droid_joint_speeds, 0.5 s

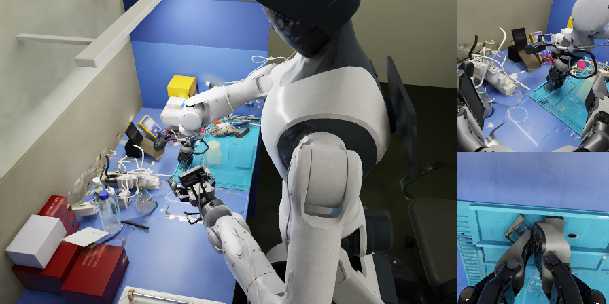R joints -42 -45 31 -91 -30 35 69, 441 -237 16, 21 2 -98, 9 -100 0, 0. L joints 79 -48 -35 -112 55 5 21, 352 1 211, 66 -74 12, -75 -65 14, 104. Camera 98 730 959, 13 -74 -66, -99 -17 0

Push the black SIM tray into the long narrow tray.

[0.16, 0.15, -0.03, -0.26, 0.06, 0.13, 0.21, 0.42, 0.00, 0.00, 0.00, 0.00, 0.00, 0.00, 0.00, 0.13]
